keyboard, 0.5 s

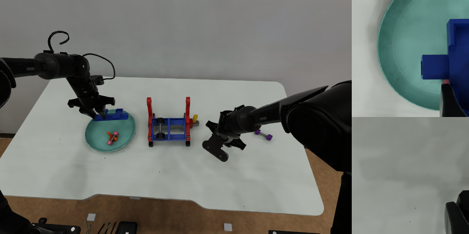R 177 607 330, 17 93 32, -78 -7 62, 20. L -275 537 389, 1 100 -2, 100 0 7, 27. Camera 658, 0 82 58, 100 0 0

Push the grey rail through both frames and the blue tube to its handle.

R> d7 r12 w14 i2 e13 j5 x20 L> d51 r53 w4 i9 j1 x27
